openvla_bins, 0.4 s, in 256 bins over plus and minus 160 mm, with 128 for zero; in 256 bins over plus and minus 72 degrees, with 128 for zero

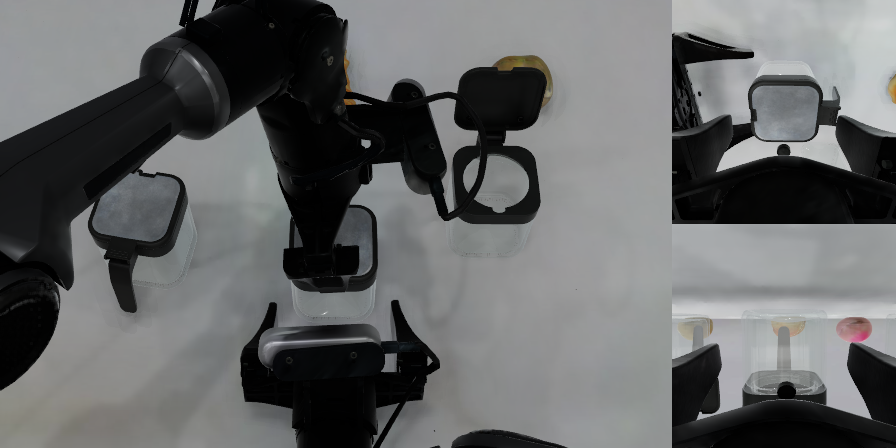R -2 82 773, 0 -67 75, -100 1 0, 98. L -3 0 731, 13 51 85, -1 -86 51, 99. Camera 749, 0 -51 -86

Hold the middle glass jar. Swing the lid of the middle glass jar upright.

128 128 128 128 128 128 254 128 128 128 128 128 128 255
